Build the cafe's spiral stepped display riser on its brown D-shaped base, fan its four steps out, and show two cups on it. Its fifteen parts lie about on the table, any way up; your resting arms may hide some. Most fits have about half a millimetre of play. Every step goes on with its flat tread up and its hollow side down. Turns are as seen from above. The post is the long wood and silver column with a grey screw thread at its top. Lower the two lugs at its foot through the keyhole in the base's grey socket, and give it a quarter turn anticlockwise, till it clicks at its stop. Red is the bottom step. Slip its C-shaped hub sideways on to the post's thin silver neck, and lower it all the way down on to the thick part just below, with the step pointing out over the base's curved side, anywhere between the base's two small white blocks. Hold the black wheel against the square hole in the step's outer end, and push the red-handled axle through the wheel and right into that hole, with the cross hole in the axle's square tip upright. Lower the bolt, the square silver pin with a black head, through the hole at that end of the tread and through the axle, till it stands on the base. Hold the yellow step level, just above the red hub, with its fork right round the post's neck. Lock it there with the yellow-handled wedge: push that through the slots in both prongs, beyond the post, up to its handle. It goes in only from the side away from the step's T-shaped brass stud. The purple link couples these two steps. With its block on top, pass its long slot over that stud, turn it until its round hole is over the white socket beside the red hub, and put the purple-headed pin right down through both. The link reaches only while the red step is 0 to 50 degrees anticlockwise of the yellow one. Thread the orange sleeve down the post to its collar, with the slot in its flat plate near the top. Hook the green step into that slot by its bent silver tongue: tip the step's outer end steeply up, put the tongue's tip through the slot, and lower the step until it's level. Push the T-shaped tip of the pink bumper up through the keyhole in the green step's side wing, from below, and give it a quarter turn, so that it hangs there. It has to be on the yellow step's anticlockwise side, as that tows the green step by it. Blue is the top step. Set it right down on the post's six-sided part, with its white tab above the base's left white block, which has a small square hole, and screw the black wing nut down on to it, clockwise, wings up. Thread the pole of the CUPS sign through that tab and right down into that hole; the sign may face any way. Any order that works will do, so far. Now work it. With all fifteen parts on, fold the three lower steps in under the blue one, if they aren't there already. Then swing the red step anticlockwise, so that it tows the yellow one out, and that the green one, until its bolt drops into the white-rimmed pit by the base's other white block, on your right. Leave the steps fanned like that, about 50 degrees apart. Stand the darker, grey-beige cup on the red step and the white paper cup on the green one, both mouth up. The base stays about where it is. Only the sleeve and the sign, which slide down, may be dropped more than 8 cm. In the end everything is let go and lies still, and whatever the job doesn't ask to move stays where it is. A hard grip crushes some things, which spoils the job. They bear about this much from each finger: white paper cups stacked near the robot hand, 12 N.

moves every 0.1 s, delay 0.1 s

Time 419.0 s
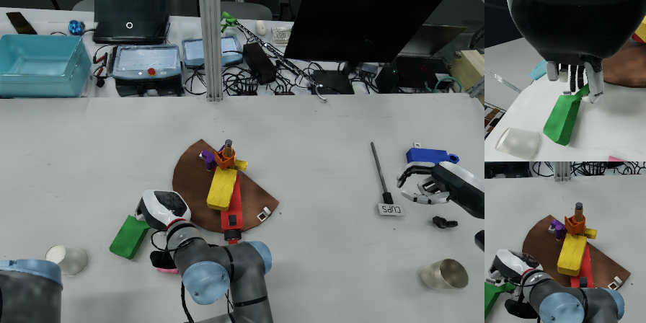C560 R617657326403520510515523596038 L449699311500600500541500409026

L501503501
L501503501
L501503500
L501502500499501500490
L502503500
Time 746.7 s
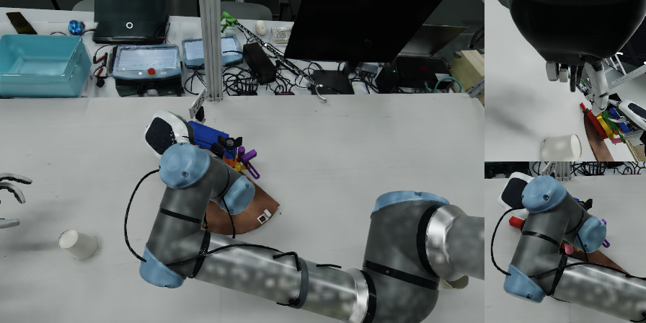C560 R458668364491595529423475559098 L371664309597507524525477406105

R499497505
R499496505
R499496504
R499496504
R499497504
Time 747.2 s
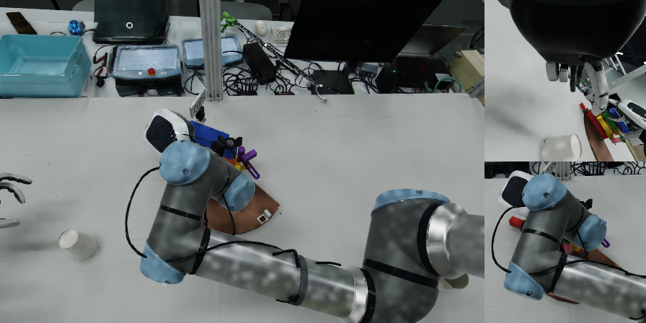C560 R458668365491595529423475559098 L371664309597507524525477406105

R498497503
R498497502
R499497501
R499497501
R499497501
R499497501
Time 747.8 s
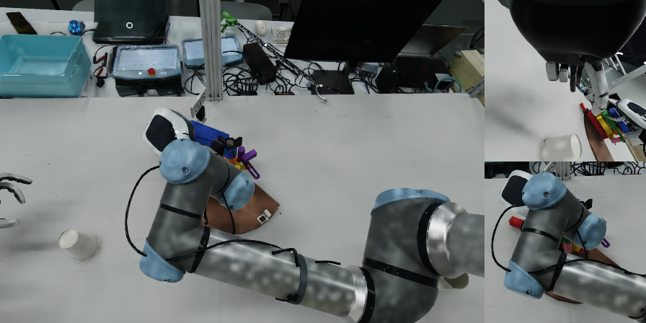C560 R458667366491595529423475559098 L371664309597507524525477406105

R499498501
hold
hold
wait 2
R490492498
R480484496
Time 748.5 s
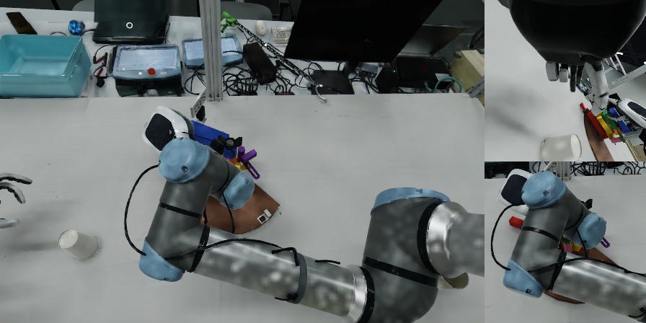C560 R457667366491595529423475559098 L371664309597507524525477406105

R484467497497501502500
R496456498495503504500
R518448496492505508500
R531446493491507509500
R540448490490507510500
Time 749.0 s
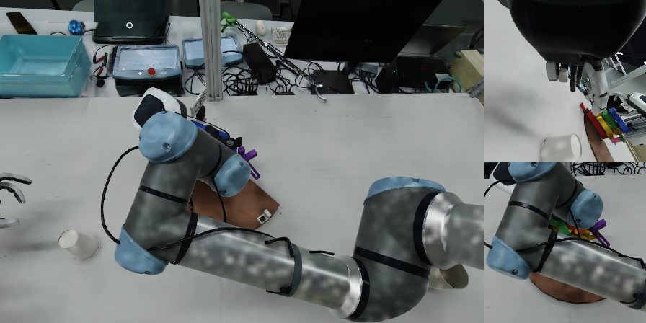C560 R456649365486596523428474564098 L371664309597507524525477406105

R542451491490507509500
R542451491490507510500
R542451491490507510500
R542451491490507510500
R542451491490507510500
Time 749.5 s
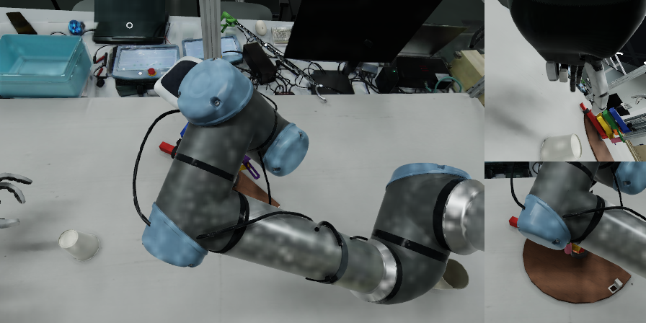C560 R474626360473596510439475575098 L371664309597507524525477406105

R542451490490507510500
R542450491490507509500
R527469494494505506500
R512487498497502502500
hold
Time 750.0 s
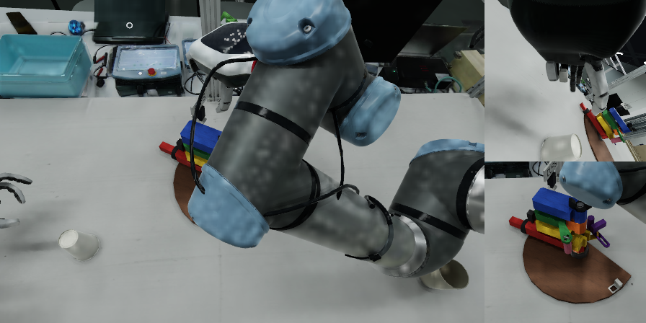C560 R490606357461592501450478584098 L371664309597507524525477406105

hold
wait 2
R503502501500501501500
R510510504498502502500
R522521509496503504500
R535533513494505506500
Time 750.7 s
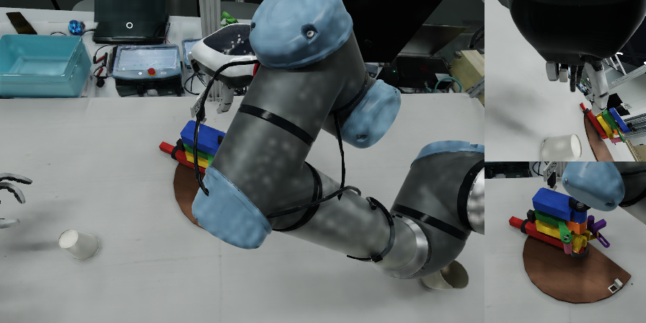C560 R492608357460591500451479585098 L371664309597507524525477406105

R547540516493506509500
R559546517491508511500
R570548517490509512500
R581547513489510513500
R589544509488510515500
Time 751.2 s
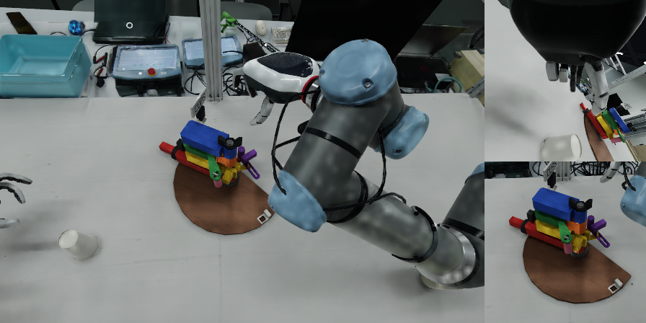C560 R515626364446584494464483592098 L371664309597507524525477406105

R596540503488511516500
R599534497487512517500
R601527490488512517500
R600519484488512517500
R596513478489512516500
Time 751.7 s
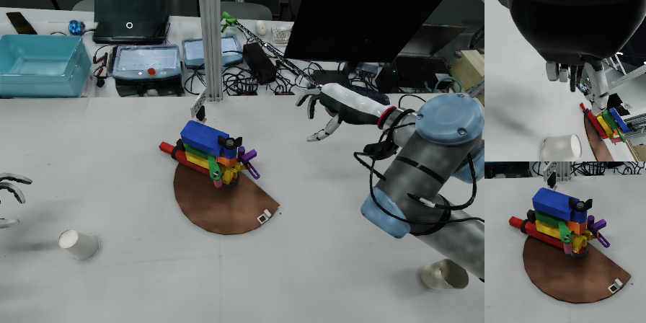C560 R558642364425565492484494599098 L371664309597507524525477406105

R589506474489511516500
R581501471490511515500
R571496471492510514500
R559494472493509512500
R548493476494507510500
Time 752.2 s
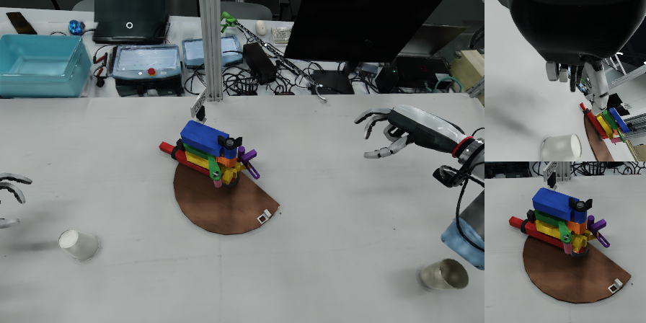C560 R595643353411545498501507600098 L371664309597507524525477406105

R535494480495505507500
R521496487497503504500
R509499494
R502500498
hold
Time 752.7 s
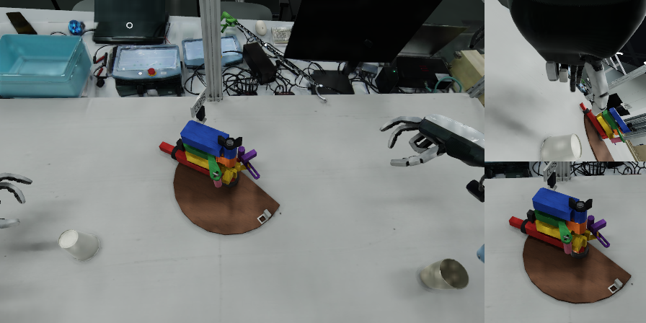C560 R607641346407537501506513599098 L371664309597507524525477406105

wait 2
R503504494500500501500
R505507490499501502500
R506510487499502503500
R505510488498502504500
R506511487498502504500
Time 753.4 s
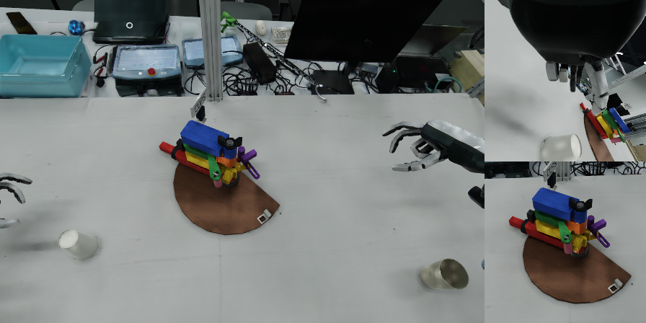C560 R608643343406534502507514599099 L371664309597507524525477406105

R506510487498502503500
R505508491
R504507491499502502500
R504508491499502503500
R506511487498502504500
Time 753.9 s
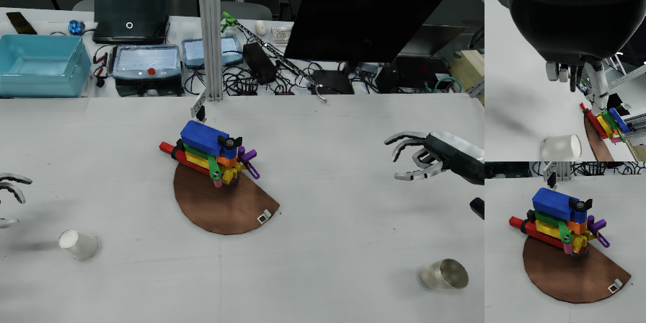C560 R611647339405531504510516598099 L371664309597507524525477406105

R506509488499502503500
R506509488498502503500
R506509489499502502500
R504507491499501502500
R504507491499501502500
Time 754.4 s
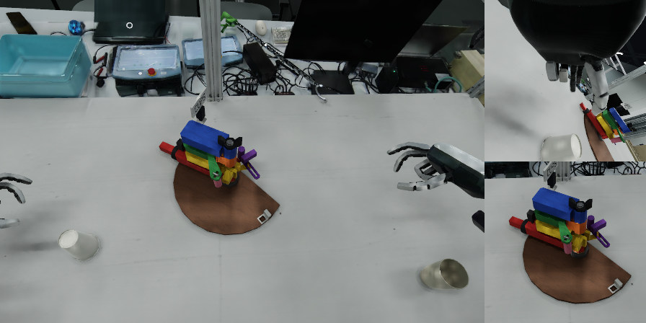C560 R613651334404526507512519597099 L371664309597507524525477406105

R503506492
R504507492499501502500
R504506494499501501500
R504506494499502502500
R503505495
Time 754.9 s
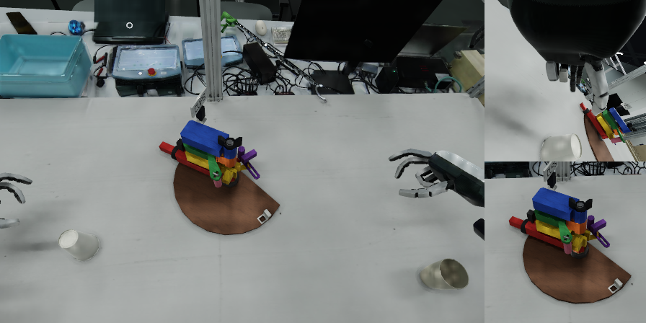C560 R615653330403523508513521597099 L371664309597507524525477406105

R502505495
R502503496499500501500
R502504496
R503504496
R502504496500501500500
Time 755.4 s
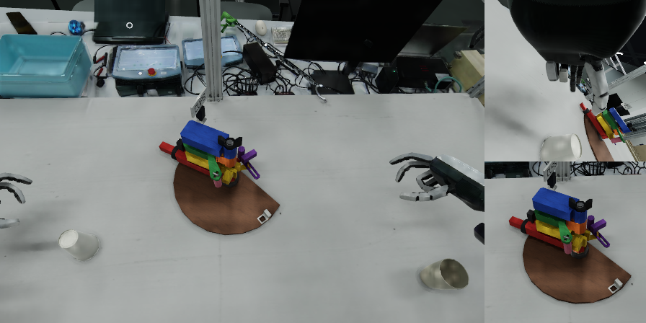C560 R615654329403522508513522597099 L371664309597507524525477406105

R502503497
R502503497
R502502498499500501500
R502503497
R502503497
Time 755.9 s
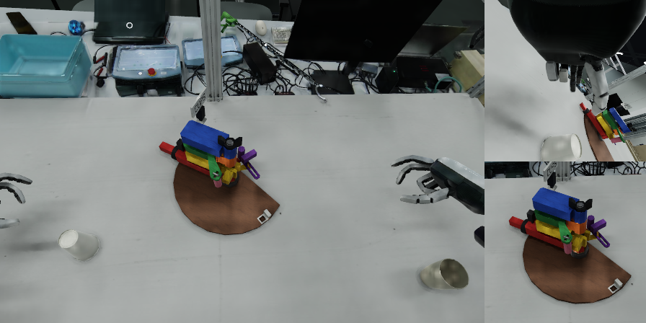C560 R616655328403521509514522597099 L371664309597507524525477406105

R502503497
R502502498500501500500
R502503498
R502503497
R501502497499500501500
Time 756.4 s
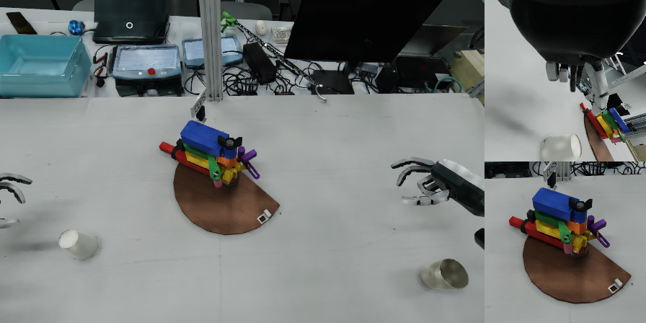C560 R617656327403520510514523596099 L371664309597507524525477406105

R501502497
R501502498
R502502499
R501502499
R501501499
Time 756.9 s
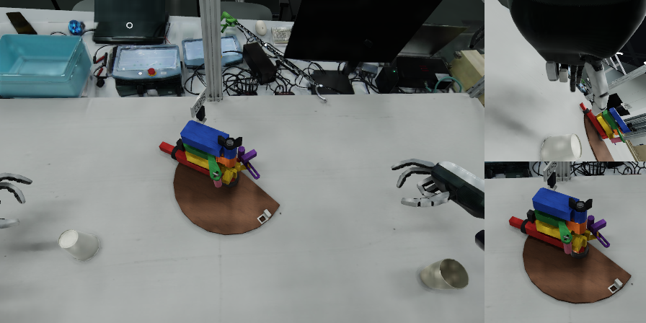C560 R617657326402520510514523596099 L371664309597507524525477406105

hold
hold
L498483514501502504500
L496465528501505508500
L495450540502507510500
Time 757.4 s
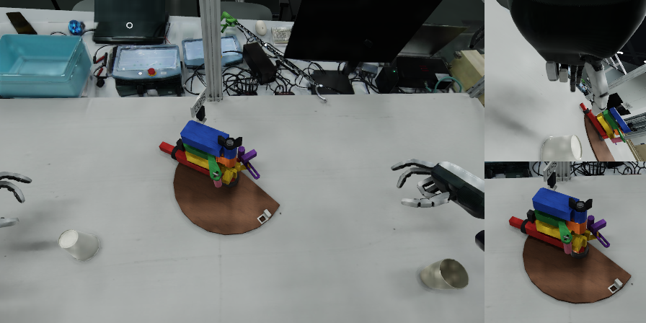C560 R617657326402520510514523596099 L371661312597509523525478406105

L496450539502507510500
L496451538502507511500
L496451538502507511500
L496451539502507511500
L495451539502506511500
